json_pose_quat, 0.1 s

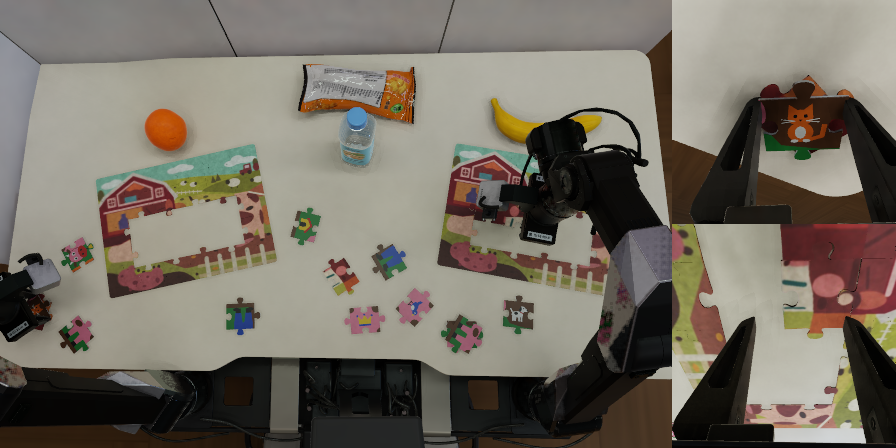R 313 -284 38, 0 0 -100, 98 -21 0, 54. L 157 577 13, 0 0 -100, -81 -59 0, 49. Camera 147 -2 849, 19 5 -98, 1 -100 -5
{"right": {"position": [0.313, -0.284, 0.038], "rotation": [0.002, -0.777, -0.629, 0.000], "gripper": 0.054}, "left": {"position": [0.157, 0.577, 0.013], "rotation": [0.000, 0.890, -0.455, 0.001], "gripper": 0.049}}

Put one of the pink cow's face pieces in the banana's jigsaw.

{"right": {"position": [0.290, -0.304, 0.044], "rotation": [0.002, -0.794, -0.608, 0.001], "gripper": 0.053}, "left": {"gripper": 0.043}}
